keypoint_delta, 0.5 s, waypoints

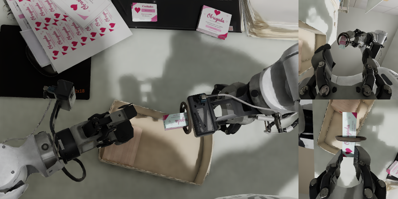R 234 676 139, -43 90 -10, -21 0 98, 25. L 82 668 129, 90 3 42, -4 -99 16, 69. Camera 854, 17 96 24, 98 -18 0

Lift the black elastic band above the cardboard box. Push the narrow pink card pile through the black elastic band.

R503511445503506527520506507 L433488509499496502499505500
